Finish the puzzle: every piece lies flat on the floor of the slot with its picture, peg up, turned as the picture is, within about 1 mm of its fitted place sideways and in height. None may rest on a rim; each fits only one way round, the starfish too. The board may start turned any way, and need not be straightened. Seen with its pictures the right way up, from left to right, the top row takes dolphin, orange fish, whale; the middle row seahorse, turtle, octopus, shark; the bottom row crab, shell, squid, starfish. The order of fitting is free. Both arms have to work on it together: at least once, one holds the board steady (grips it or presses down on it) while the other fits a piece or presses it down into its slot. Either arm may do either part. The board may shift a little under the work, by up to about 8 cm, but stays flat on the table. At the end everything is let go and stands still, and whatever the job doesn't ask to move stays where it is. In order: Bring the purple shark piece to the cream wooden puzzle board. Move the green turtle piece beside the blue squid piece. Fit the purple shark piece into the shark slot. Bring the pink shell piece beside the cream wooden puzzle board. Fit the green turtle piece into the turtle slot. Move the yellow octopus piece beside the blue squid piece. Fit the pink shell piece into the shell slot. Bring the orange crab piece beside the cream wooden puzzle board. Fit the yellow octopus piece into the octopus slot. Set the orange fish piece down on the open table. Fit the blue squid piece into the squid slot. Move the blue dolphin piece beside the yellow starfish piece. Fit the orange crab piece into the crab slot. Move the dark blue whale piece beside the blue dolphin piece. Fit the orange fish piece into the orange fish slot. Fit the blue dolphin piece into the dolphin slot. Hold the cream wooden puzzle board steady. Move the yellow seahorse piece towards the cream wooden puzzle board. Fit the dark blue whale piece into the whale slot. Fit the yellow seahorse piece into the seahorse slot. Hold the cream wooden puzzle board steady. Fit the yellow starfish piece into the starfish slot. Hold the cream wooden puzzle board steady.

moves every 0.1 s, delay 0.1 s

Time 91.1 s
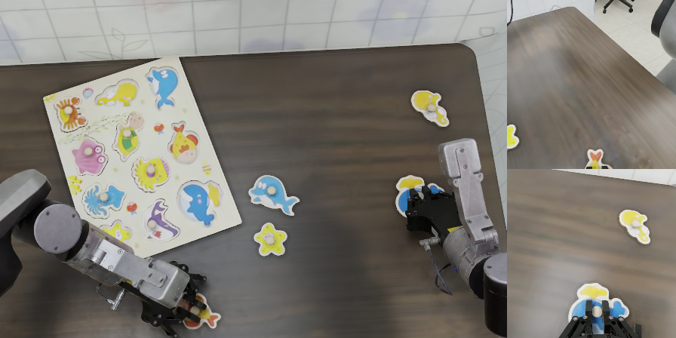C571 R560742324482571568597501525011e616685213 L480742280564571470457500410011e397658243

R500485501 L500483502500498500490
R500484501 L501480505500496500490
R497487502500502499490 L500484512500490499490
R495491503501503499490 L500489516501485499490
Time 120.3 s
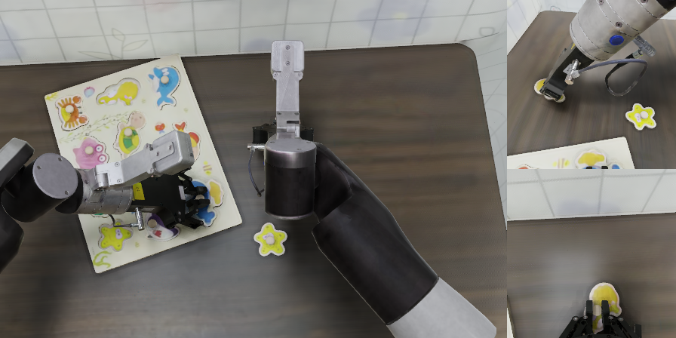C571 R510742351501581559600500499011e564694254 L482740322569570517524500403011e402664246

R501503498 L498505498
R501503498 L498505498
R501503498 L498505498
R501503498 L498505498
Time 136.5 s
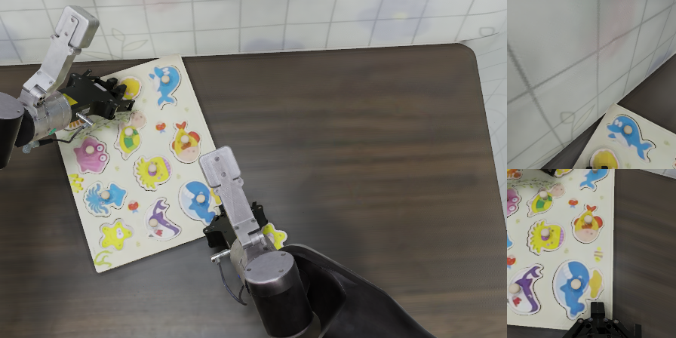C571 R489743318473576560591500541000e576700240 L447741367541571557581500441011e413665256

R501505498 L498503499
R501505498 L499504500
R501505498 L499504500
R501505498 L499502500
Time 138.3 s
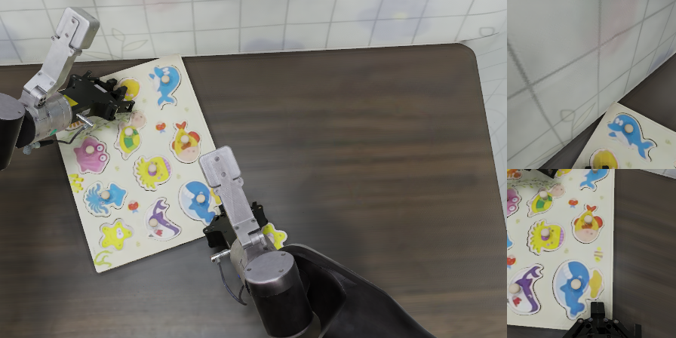C571 R489743318473576560591500541000e576700240 L447742367542571557581500441021e414665256

R502505497 L498500501
R502505497 L497500501
R502505497 L497500501
R501505497 L497500501
R501505497 L497495501
R502505497 L497490501
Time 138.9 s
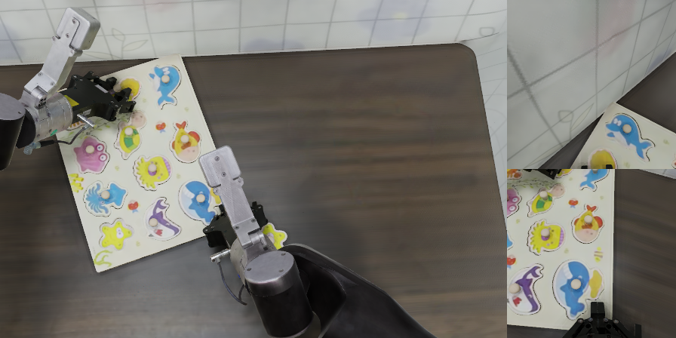C571 R489743318473576560591500541000e576700240 L447742366542571557581499441023e413665256

R501498497 L501483498
R501492497 L507477496501499500500
R505484500 L515480487501497500500
R507476504 L522485479500496500500
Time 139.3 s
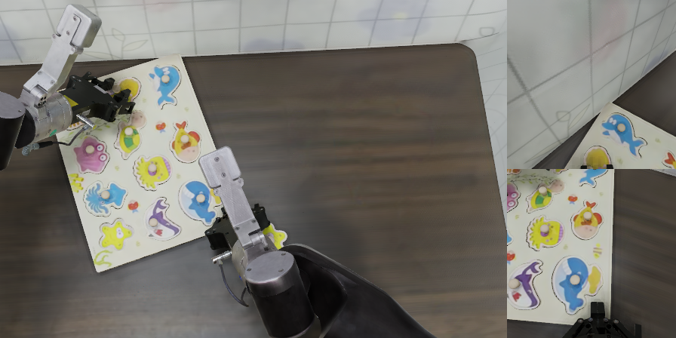C571 R490742317474577558591499541000e577700240 L448738364539572557582500443024e409664253

R520480508 L530491468499496500500
R530486510502502501500 L534493464500495500500
R542492512502503501500 L537496460499496500500
R547494512502503501500 L537495460498495500500
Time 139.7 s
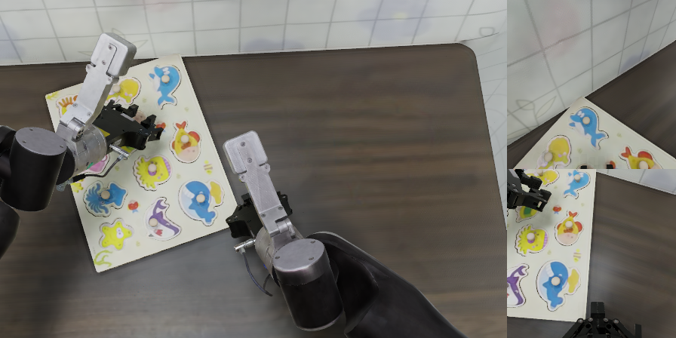C571 R501735321474576560592500540000e585698239 L462736348532575558587501451024e404669243

R552495514503503501500 L537494461499495499500e506525479
R551496514503502501500 L538495461499495499500e511529479
R553496514503503500500 L540497460498495499500
R552495514503503500500 L540495460498495499500
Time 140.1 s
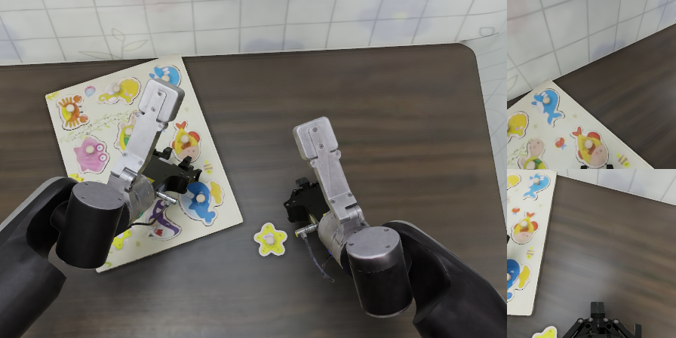C571 R522734327475573563593500536000e600692236 L476736332525577558591501459024e407678235

R545496511502502500500 L539494461498495499500
R540496510502502500500 L540495461498495499500
R528496508 L539496461498495499500
R519497505501501500500 L540496460498495498500
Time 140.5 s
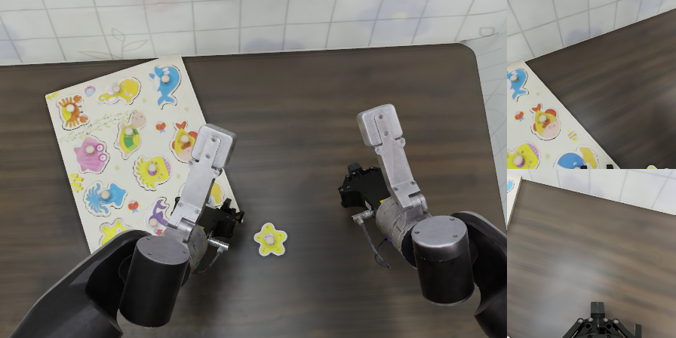C571 R538733331476572566594500534000e611686233 L490736315519580557594502467024e416688229

R510497503e503499495 L535497465498495498500
R505498502e500501496 L531498469498496498500
L522499479499497499500
R499498501 L516499485e517510488
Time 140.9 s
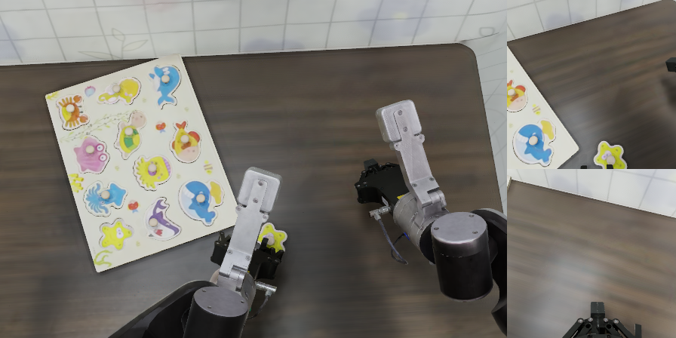C571 R541733332477572566594500534000e613685232 L500736304516581556596501472024e426695224

R499498501 L509498494e512507490
R499498501 L505498497500498498500
R499498501 L501497502
L500497503
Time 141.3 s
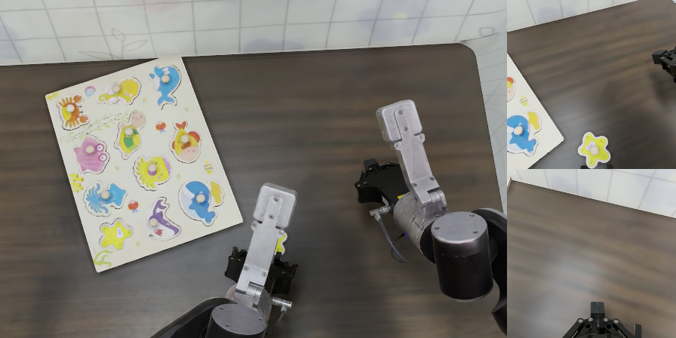C571 R541732332477571566594500534000e613685232 L504737300516581556596500473024e430698220

L500496504
L500496503
L499496503
L500497503
L500498502
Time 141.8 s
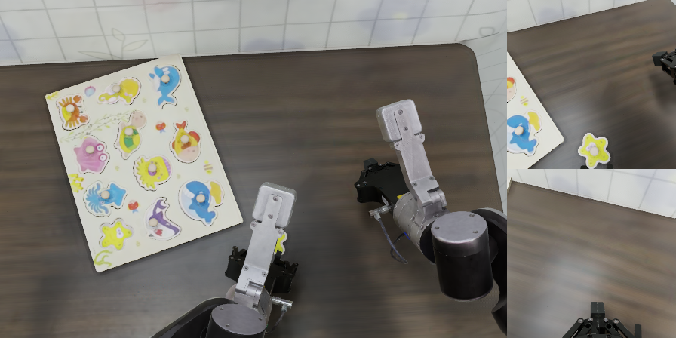C571 R541732332476571566594500534000e613685232 L504737300516581556596499474024e430698220

hold
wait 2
L501501504
L502503508
L503507512
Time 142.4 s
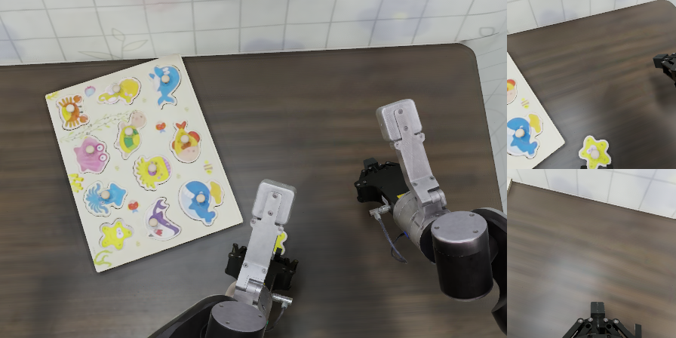C571 R541732332476571566594500534000e613685232 L505737302516581556596499474024e431697222

L504509515
L504510512
L503510509
L502509505e505502499
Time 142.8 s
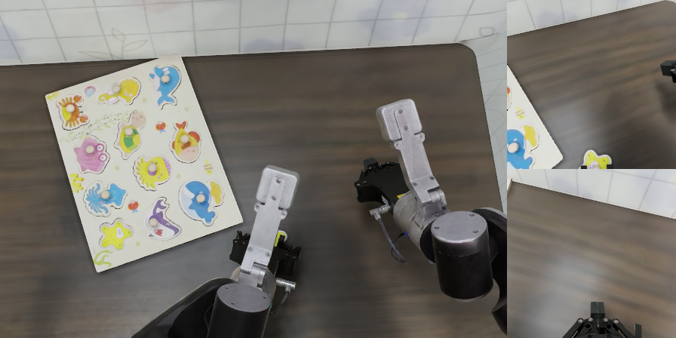C571 R541732332476571566594500534000e613685232 L506740307516581557597499474024e432697224

L501507502e505502497
L501505498
L500503499
L500502499500500501481
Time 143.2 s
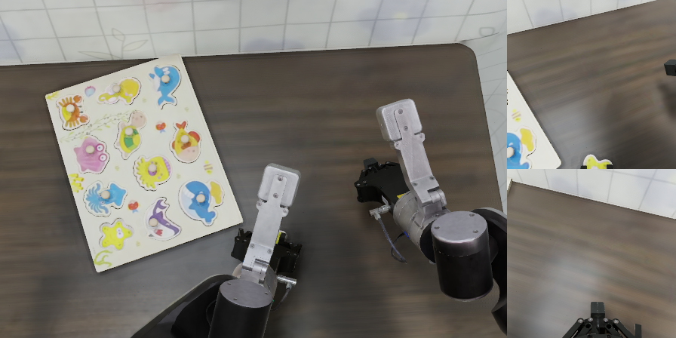C571 R541732332476571566594500534000e613685232 L506742308516581557597499474024e433698224

L500502499500500501481
L500502499499501500490
L500502499499501500495
L499502499500500500495
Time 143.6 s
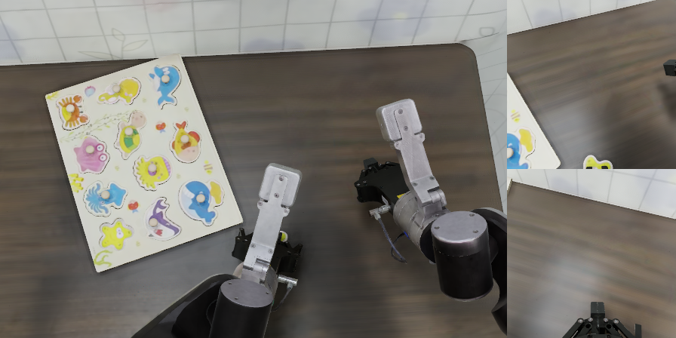C571 R541732332476571566594500534000e613685232 L506742308516581557596499474011e433698224

L499502499500500501495
R497500501 L499502499
R494501502 L500502499
R486502505500498500500 L500502499
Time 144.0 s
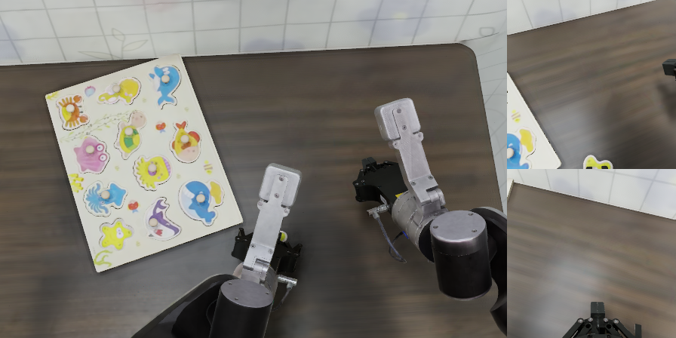C571 R539732332476571566594500534000e611686234 L506742308516581557596500474011e433698224

R480502508499496499500
R472501511499494500500 L500496499
R466501514499494500500 L500491499
R465501514499494499500 L498484501500502499490
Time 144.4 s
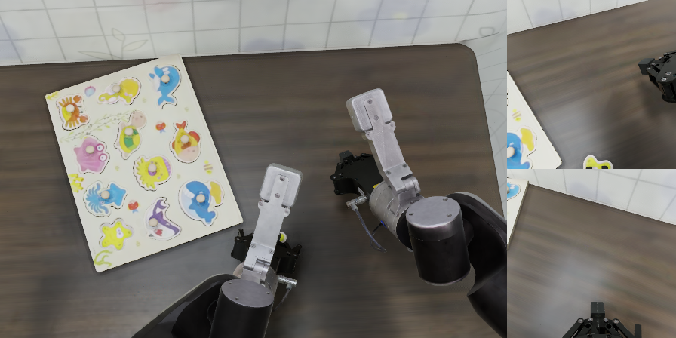C571 R529733336472573563591500541000e605688240 L505742307515582556596501473011e432697225

R464500514499493500500 L497479502501504498490
R465501514499493500500 L489482505502508499490
R466501515500494499500 L485487504501512499490
R465500514500494499500 L475492506501516500490
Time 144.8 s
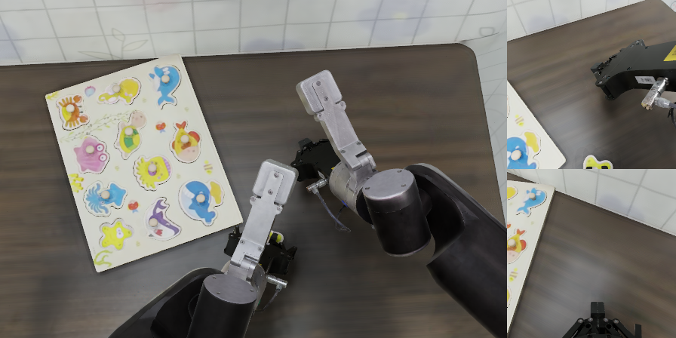C571 R516734340467573559587500548000e597689248 L503737307522582553593499464011e427695226

R464500514499493499500 L472494506502519500490
R465501514499493499500 L467495507503520502490e444453519
R466500515499493499500 L469495506502520501490e450449517
R465501514499494499500 L467495508502520502490
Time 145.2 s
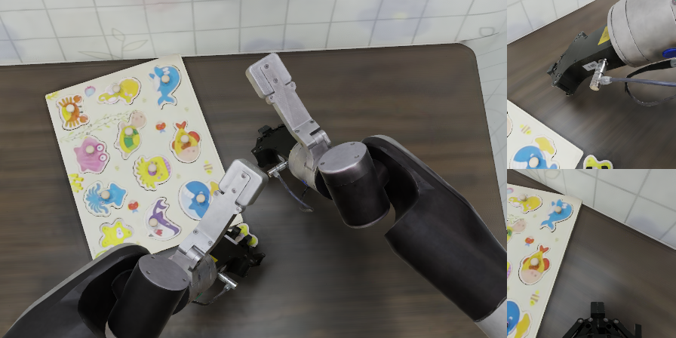C571 R500735346461575554581500558000e585686259 L493736307540581543576497435011e405678231

R465500515500494499500 L467497507502520502490
R464500514499493499500 L468497507502520501490
R466500515499494499500 L469497506502520501490
R470500513500495499500 L470497506502520501490
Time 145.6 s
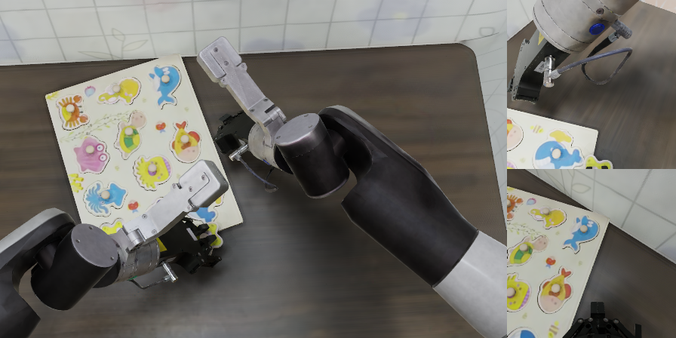C571 R485735351457576549576501565000e575681267 L480736307551581530552499415011e394663234

R474502511500495499500 L471497505501520501490
R482505508500496499500 L471497506501520501490
R488508506 L472497506501520500490
R494511503 L472497506501520500490
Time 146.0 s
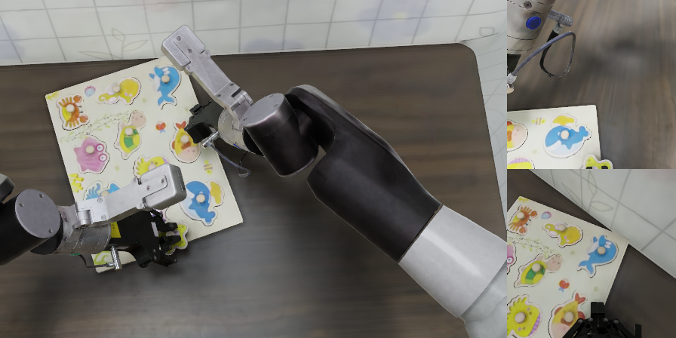C571 R477737354456577546572500569000e566677272 L469736307558581513523498403011e392655236

R497511501 L472497505502520500490
R500511501 L474497505502521500490
R500511500 L474499504501521501490
R500509500 L479499505501518500490
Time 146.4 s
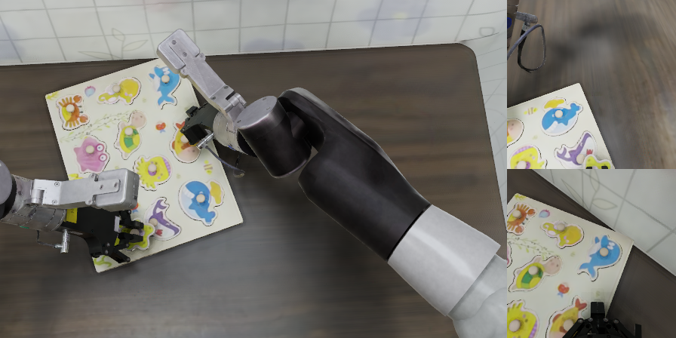C571 R476740355456577546572500569000e564677272 L458735307559581497496499400011e393653240

R500509499 L483499505501515500490
R501508499 L488502503500511500490
R501508498e501498502 L493504503500508500490
R501507498e502497502 L497505502501505500490
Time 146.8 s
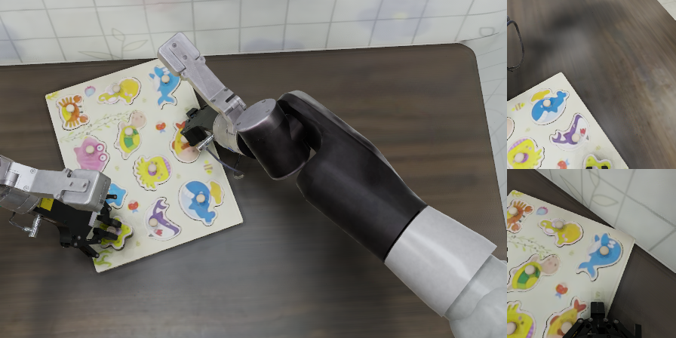C571 R475743354455577546572501569000e563677272 L450737308557581485476499403011e397653246

R504505501 L500505502e503494507
R504505501 L501505500e502492507
R504505501 L501502501
R504505500 L503500501
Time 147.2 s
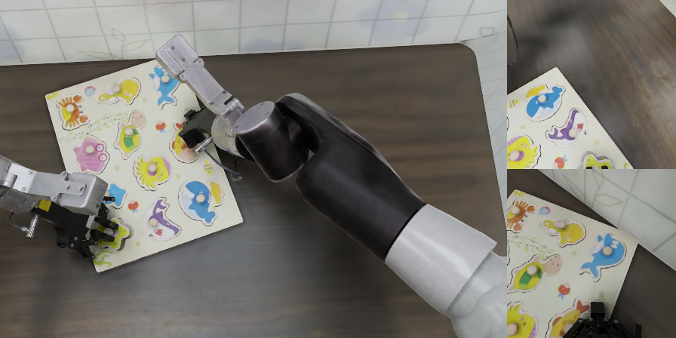C571 R475743355455576546572500570000e563676273 L449739308557581485475499403011e398652248

R504505499 L503499501
R504505499 L503498501
R504505499 L503498501
R504504499 L503498501
R504504499 L503499501
R504505499 L502499500
R503504499
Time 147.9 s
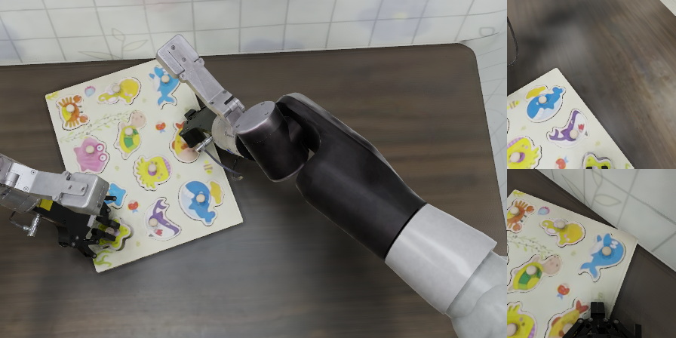C571 R475743355455576546572500570000e563676273 L449739308557581485474500403011e398652248

R503504499
R503504499
R503504499
R503504499
R503504499
R503504499
R503504499 L501501500
R503504499
R503504499 L501503500
R503504499 L502504500
R503504499 L501505500e502494505
R503504499 L500505499e502493506
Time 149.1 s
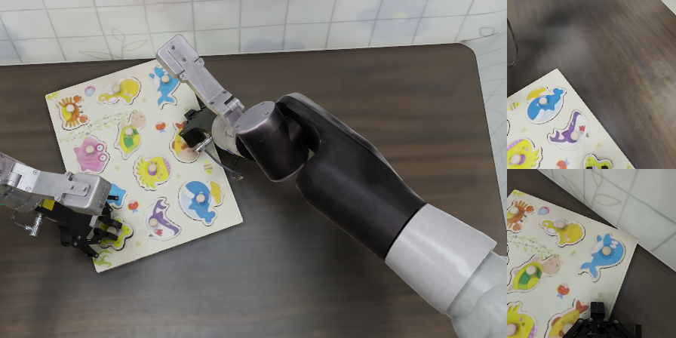C571 R475743355455576546572500570000e563676273 L450740308557581485474500403011e398652249

R503504499 L498504500
R503504499 L500504500
R503504499 L501504500
R503504499 L500505499
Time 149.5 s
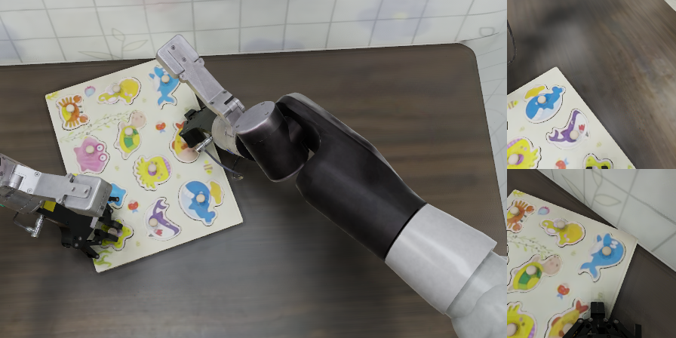C571 R475743355455576546572500570000e563676273 L450741308557581485474501403011e399650250

R503504499 L500504499
R503504499 L500504499e502496503
R503504499 L500504499e501496503
R503504499 L500504499
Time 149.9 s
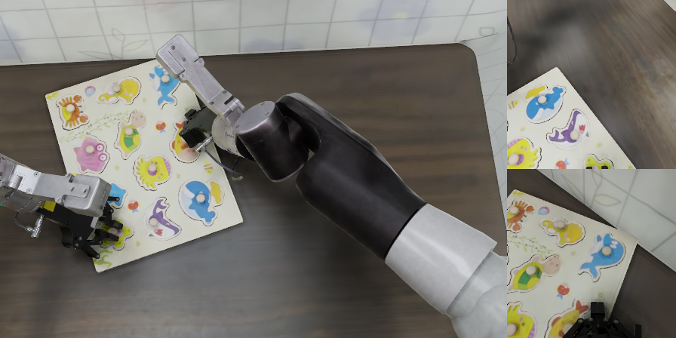C571 R475743355455576547572500570000e563676273 L450741309557580485474501403011e399650251

R503504499 L500504499
R503504499 L500504499
R503504499 L500504499
R503504499 L500504499
R503504499 L500504499
R503504499 L500504499
R503504499 L500504499
R503504499 L500504499
R503504499 L500504499
R503504499 L500502499
R503504499 L500500500
R503504499 L500501499
R503504499
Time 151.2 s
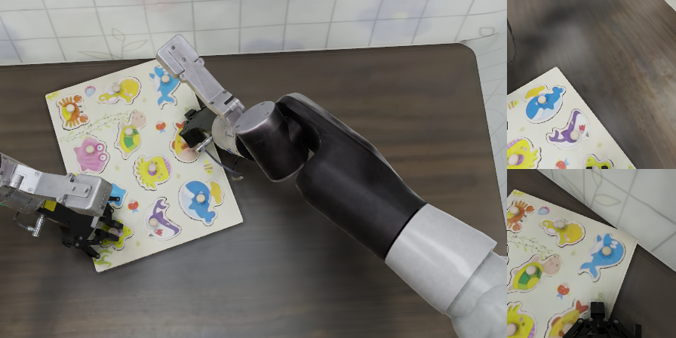C571 R475743355455576547572500570000e563676273 L450741309557581485474500403011e399649251

R503504499 L499501498
R503504499 L499501497e500493502
R503504499 L499502499e501492504
R503504499 L499502499
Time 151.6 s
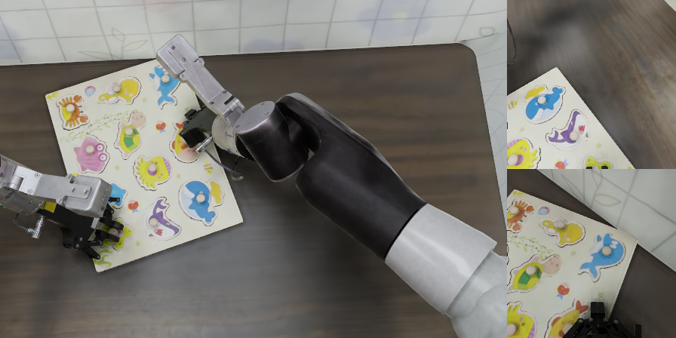C571 R475743355455576547572500570000e563676273 L450741308557581485474501403011e399648251

R503504499 L500503500
R503504499 L500504501
R503504499 L500504501
R503504499 L499504499
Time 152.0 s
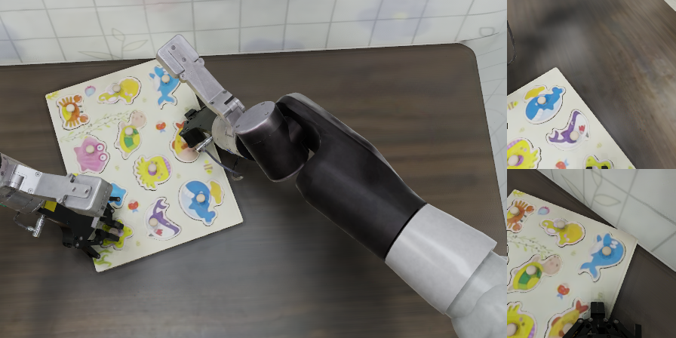C571 R475743355455576547572500569000e563676273 L450741309557581485474501404011e399647252

R503504499 L499504499
R503504499 L499504499
R503504499 L500504499
R503504499 L499504499
R503504499 L499504499
R503504499 L500504499
R503504499 L499504499
R503504499 L499504499
R503504499 L500504499
R503504499 L500504499
R503504499 L499504499
R503504499 L500502499
R503504499 L500500500
R503504499 L500501499
R502504499 L499501499
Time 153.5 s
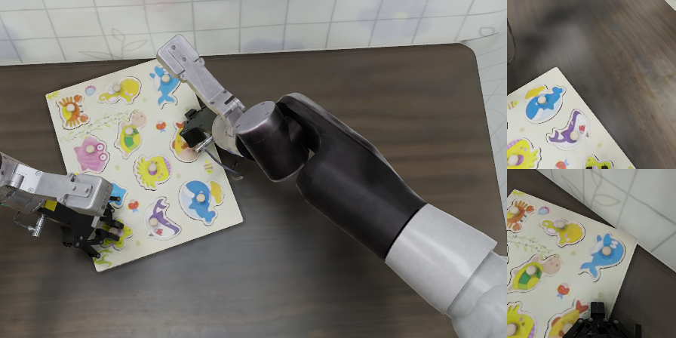C571 R475743355455576547572500569000e563676273 L450741309557581485474500403011e400647252

R503504499 L498501498
R503504499 L498501498
R502504499 L499502499e501493503
R502504499 L500502500e502493505
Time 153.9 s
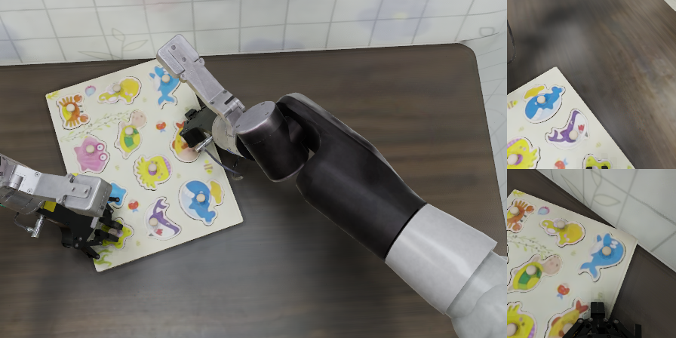C571 R475743355455576547572500569000e563676273 L450741308558580485475501403011e399647252

R503504499 L499503500
R503504499 L500504500
R502504499 L500504500
R502504499 L500503499
